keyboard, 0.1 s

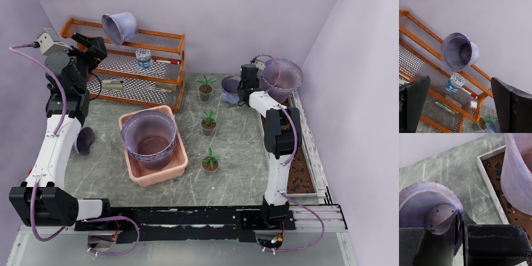R 252 855 769, 22 51 83, 94 11 -31, 6. L -318 527 617, -14 -9 99, 80 -60 6, 88. Camera 950, 4 86 51, 100 -4 0

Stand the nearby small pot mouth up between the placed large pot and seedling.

R> z35
